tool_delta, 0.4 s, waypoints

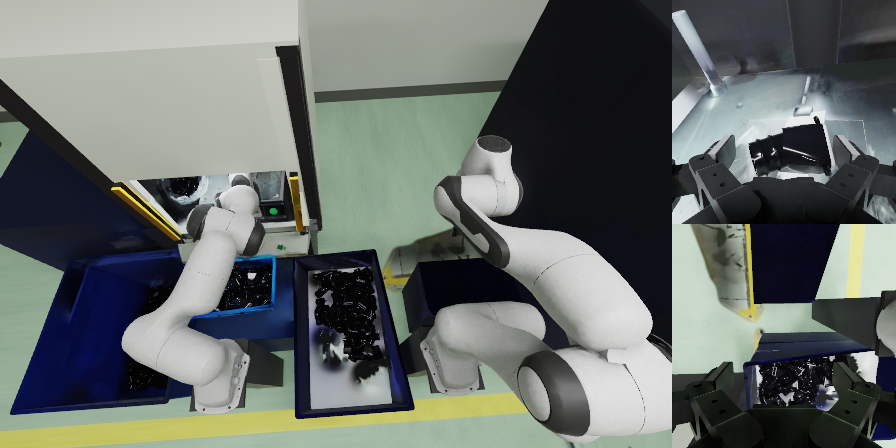R 339 832 469, 1 100 -4, 4 -4 -100, 85. L -474 1089 944, -30 53 80, 96 16 25, 85. Camera 1128, -2 87 49, 100 2 0

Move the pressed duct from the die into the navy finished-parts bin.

R500500500500500500501 L500503508500501499501
